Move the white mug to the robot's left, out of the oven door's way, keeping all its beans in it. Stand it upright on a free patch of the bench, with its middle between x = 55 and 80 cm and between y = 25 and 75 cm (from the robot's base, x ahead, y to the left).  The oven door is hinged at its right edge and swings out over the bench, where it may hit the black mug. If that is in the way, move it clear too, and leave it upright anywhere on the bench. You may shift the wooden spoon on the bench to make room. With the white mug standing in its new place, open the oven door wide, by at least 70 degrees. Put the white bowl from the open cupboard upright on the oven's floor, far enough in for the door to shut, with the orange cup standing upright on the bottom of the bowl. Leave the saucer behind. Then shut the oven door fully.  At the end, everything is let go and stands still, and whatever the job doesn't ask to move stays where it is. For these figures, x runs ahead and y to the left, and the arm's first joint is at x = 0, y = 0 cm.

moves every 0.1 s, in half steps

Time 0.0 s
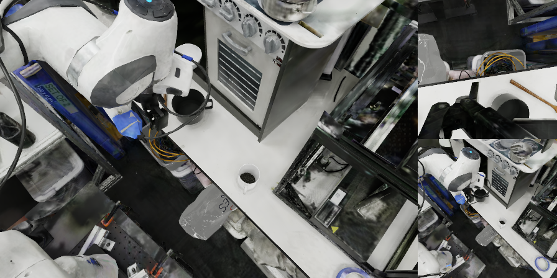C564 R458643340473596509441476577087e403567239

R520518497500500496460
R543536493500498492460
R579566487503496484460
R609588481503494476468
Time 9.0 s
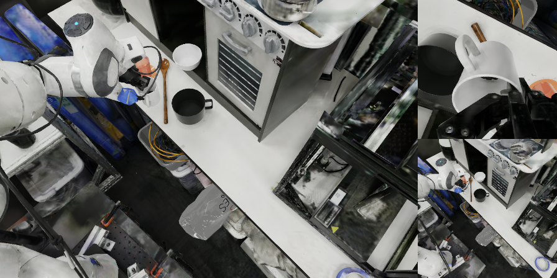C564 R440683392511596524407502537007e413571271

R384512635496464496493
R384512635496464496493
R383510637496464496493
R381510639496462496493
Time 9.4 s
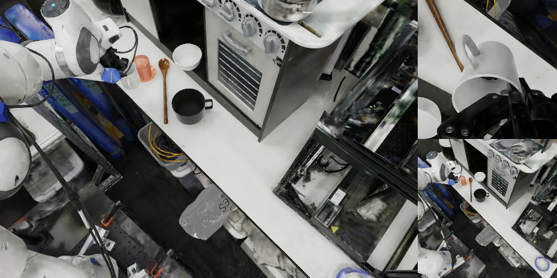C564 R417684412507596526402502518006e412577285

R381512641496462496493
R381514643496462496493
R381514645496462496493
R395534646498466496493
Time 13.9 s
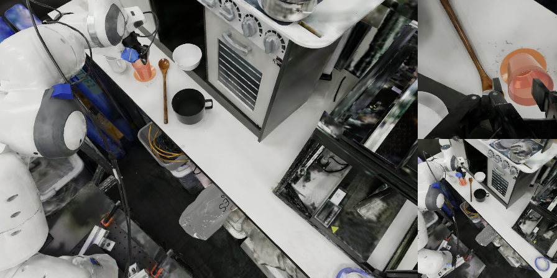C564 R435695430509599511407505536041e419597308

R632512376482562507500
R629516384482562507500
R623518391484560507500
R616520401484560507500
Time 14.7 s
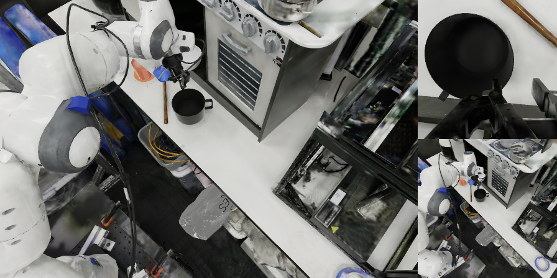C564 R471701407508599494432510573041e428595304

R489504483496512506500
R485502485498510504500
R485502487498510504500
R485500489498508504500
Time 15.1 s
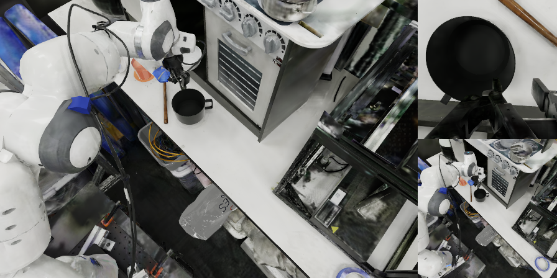C564 R470701407507600493434510575041e428595304

R487500489498506504500
R492498492
R496498492
R500496494
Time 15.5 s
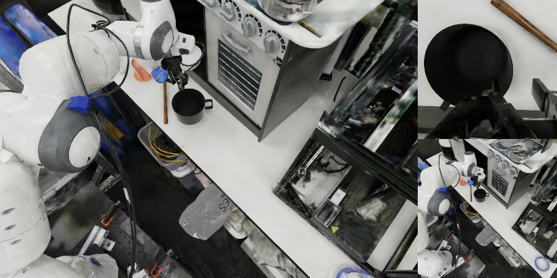C564 R469702406506600492436509576041e427595304

R500496494
R500496496
R498496496
R498496498
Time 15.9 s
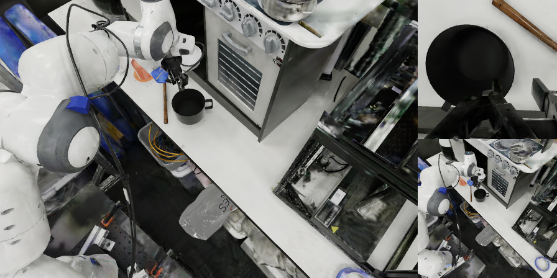C564 R469701406506600492436510576041e427594304

R500496498
hold
hold
hold
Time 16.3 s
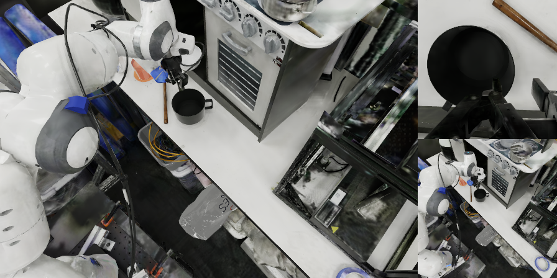C564 R469701405506600492436510576041e427594303

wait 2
R500522500
R500544498
R502564498
R504578504
R505574510
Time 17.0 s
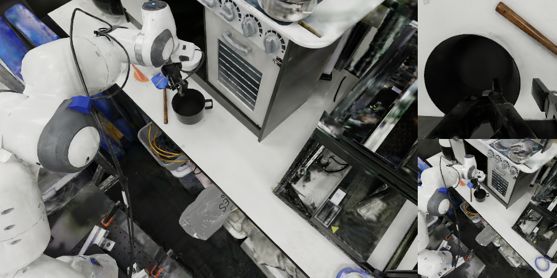C564 R468708403505599491436510576041e427595304

R507564512
R507550516
R507540518
R507530518504500498460
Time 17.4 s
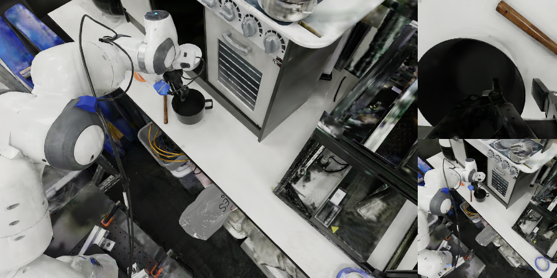C564 R468714402505599490435511576040e428597306

R507524518504500498460
R507518518504500498462
R507516518504500498471
R507514518504500498481
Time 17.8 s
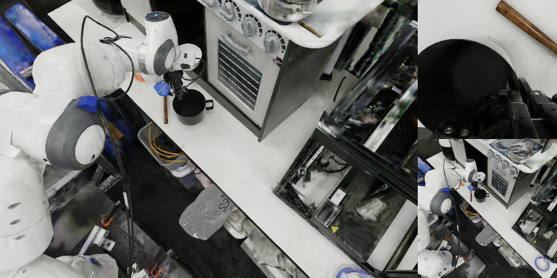C564 R468715402505599491435510576006e428598306

R507514518504500498491
R507502512
R508490508
R506480504
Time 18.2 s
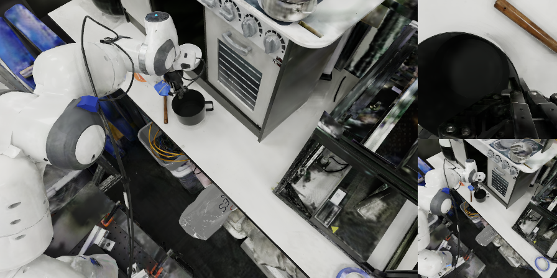C564 R469715403506600492436510576004e428598306

R506470500
R504472500
R504472498
R502476496
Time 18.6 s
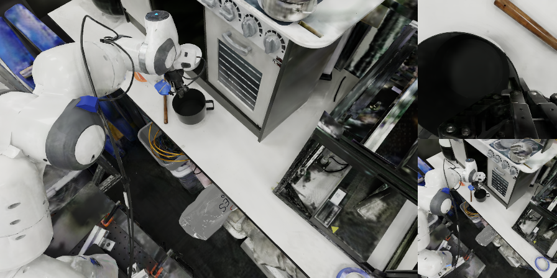C564 R469714404506600492436510576004e428597306

R500478496
R500478496
R500478496
R500480494
R498486492
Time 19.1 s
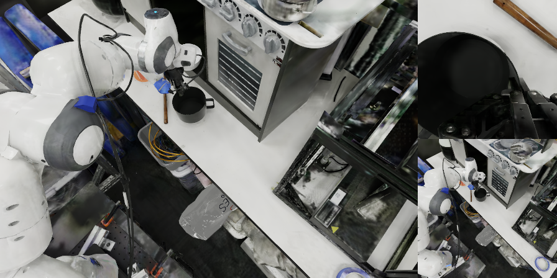C564 R469712404506600493436509576004e428597306

R499494490
R498500492
R498504494
R500504496
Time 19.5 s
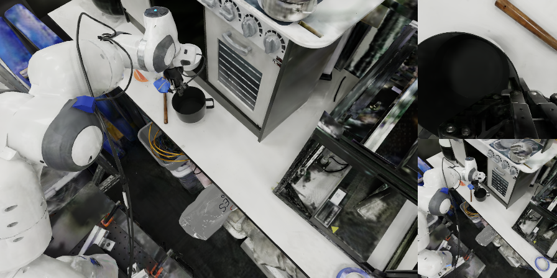C564 R469711403506600492436510576004e428596305

R500504496
hold
hold
hold
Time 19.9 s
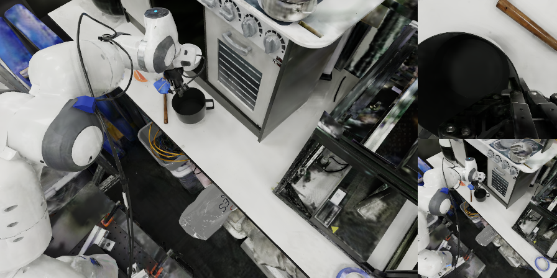C564 R469711403506600492436510576004e428596305

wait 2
R513494479
R527490456
R547484417
R563478390
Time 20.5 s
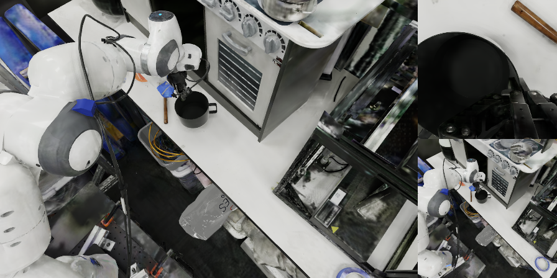C564 R473711396505599491436510576004e429593302

R574476370504496498496
R577476360504494498496
R575480356504492496496
R573484358504490496496
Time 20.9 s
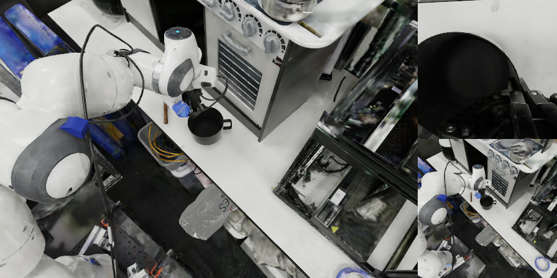C564 R486708376505599491434510574004e431585291

R573488360504486496496
R574492364504484496496
R578496366504480496496
R582500369504478496496
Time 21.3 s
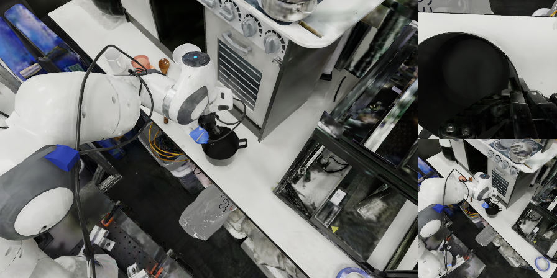C564 R498708355505600492428509569004e432579281

R586502373504476496496
R588502375504476496496
R579506391504478494496
R572508406504480494496
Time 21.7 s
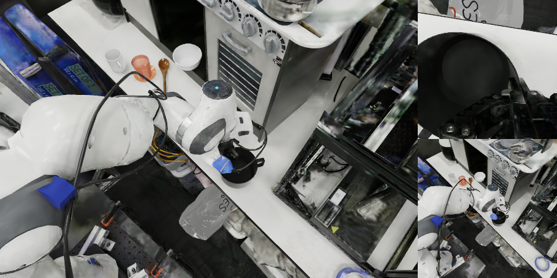C564 R510710335505600493421508561004e435577274

R550522437502486494496
R536532462502490494496
R523534487502494494496
R518534501502496496496
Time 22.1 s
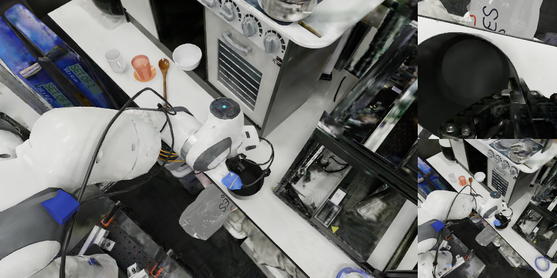C564 R513713327505600493418508557004e436577273

R520524507
R521516509
R523510511502500494496
R523508511502500494496
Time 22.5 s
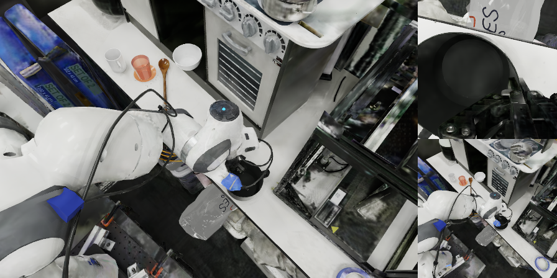C564 R513715327506600493418508557004e437577273

R523508511
R520508507
R516508505
R514508503
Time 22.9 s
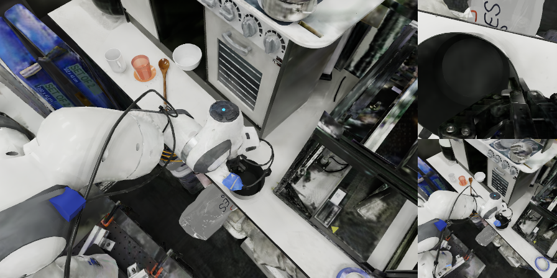C564 R515715328507600495418509557004e437577274

R510508503
R508508502
R506508500
R502508498
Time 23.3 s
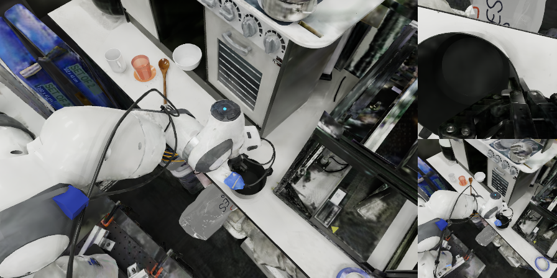C564 R516715328508600495418510556004e438578274

R500506498
R498506498
R498506498
R496506498
R496506498
R496506498
R496506498
R496506498
R496506498500502502538
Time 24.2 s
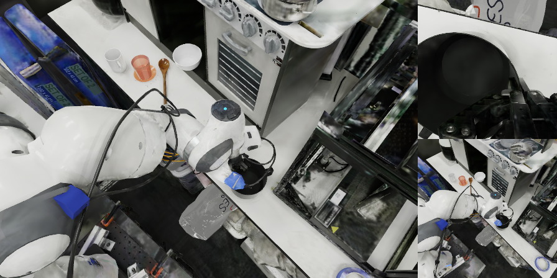C564 R516715328508600495418510556005e438578274

R496504498500502502538
R496504498500502500536
R498496502500500500526
R498458504502500500517
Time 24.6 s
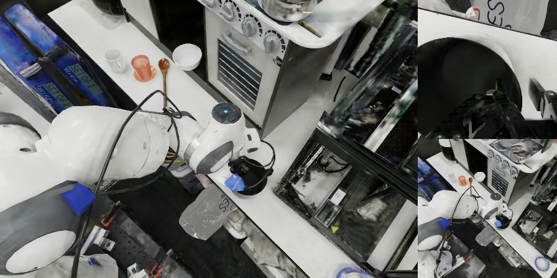C564 R516718327507600494418510557034e439579275

R498426504502500500508
R489378513508508500490
R479340519514516503490
R466326540528530506490
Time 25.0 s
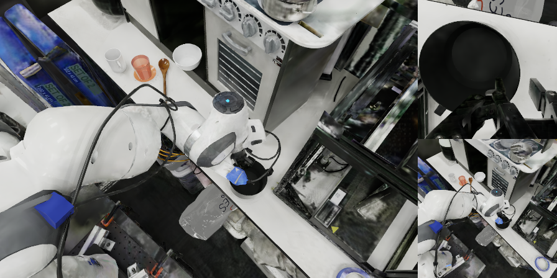C564 R519704331510600498421509560033e434575271

R452330557540542508500
R442344569548548509500
R438360572551552511500
R434370572551552511500
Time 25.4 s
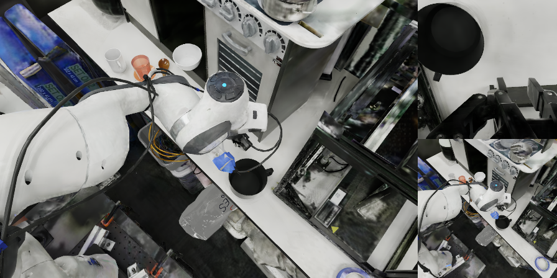C564 R516681343510598519438491578031e425570261

R436374570554554509500
R442376571554554509500
R444376569556554509500
R450380565555554511500
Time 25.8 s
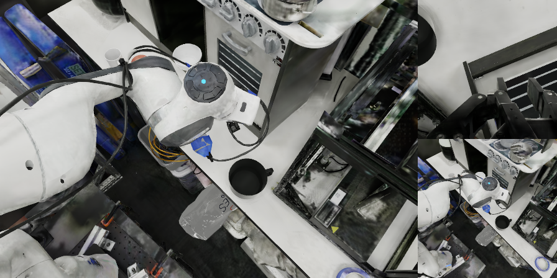C564 R512665354515591539458470586031e419568255

R454386563553554515500
R462394560553552519500
R468400558553552521500
R479410555553550525500
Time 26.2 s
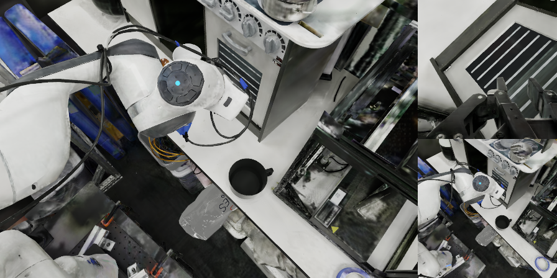C564 R510647366523577559488442581031e414567251

R485418551552548527500
R493426550552546531500
R499428550552546533500
R505428550552544533500
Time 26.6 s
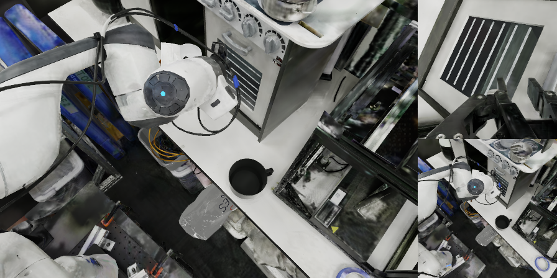C564 R510637373530564571516423562031e413567251

R511432553550542533500
R511446549542536529500
R513456543535528522500
R508472531521518513500
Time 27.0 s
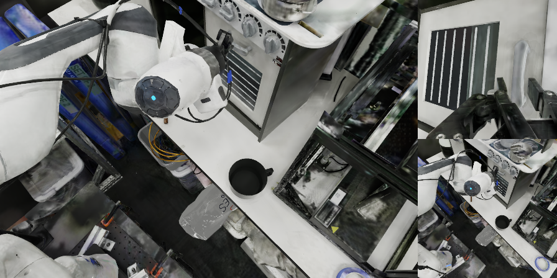C564 R512629379535553577537416540031e414567254

R505482520514508507500
R501488512508504502500
R500490508
R498490506
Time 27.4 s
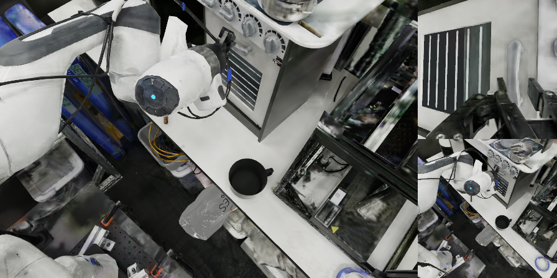C564 R513628380537551578540416536031e414567255

R496492506
R496492506
R498496504
hold
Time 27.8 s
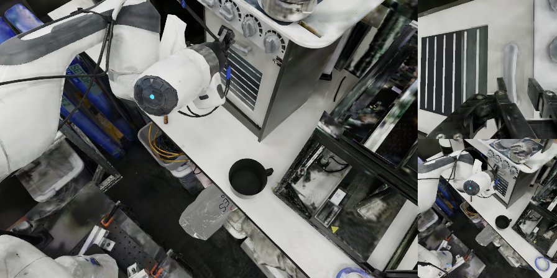C564 R512627381537550579539415535031e414567255

hold
hold
hold
R507514518
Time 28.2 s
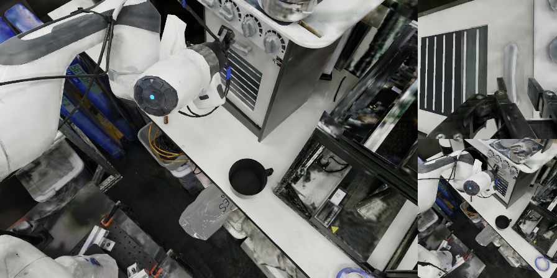C564 R512627381537550579539415535031e415567256

R514530539
R519536549
R525538552
R527528544
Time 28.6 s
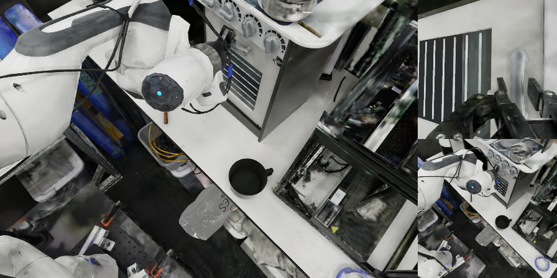C564 R514632387536550579539415536031e417569261

R526516536
R521504521
R513496513
R508494504
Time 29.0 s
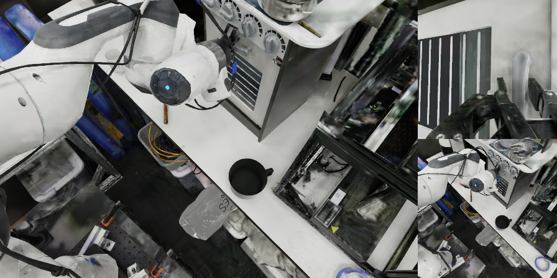C564 R516634390536550579539415536031e420570266

R504494500
R502496500
hold
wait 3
R500500498500500502492
